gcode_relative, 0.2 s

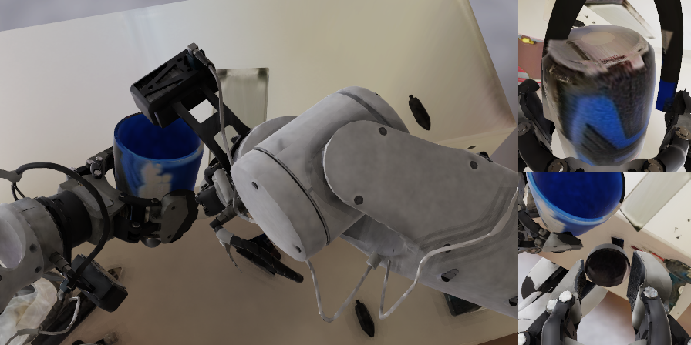R 430 81 350, 30 34 -89, 72 -69 -2, 43. L 446 169 267, 62 -58 -52, 54 80 -26, 117. Camera 210 25 950, 35 4 -94, 11 -99 0

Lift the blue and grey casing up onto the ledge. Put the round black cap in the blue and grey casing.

T1 G91 G1 X30.3 Y37.5 Z24.6 A0.8 B-1.7 C-5.1 S27.5
T2 G91 G1 X22.5 Y-4.9 Z6.0 A-4.0 B-12.4 C-0.2 S76.7
